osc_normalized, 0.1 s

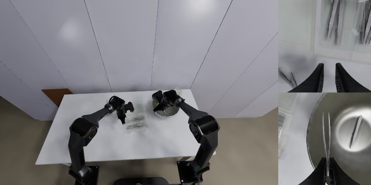R 379 -173 127, 18 9 -98, 49 -87 1, 4. L 347 115 89, 7 5 -100, -96 -26 -8, 14. Camera -85 -7 913, 62 -1 -78, -4 -100 -1

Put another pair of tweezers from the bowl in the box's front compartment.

[-0.038, 0.062, 0.004, -0.035, -0.032, 0.104, 1.00, 0.041, 0.051, -0.002, 0.015, -0.004, 0.021, 0.74]
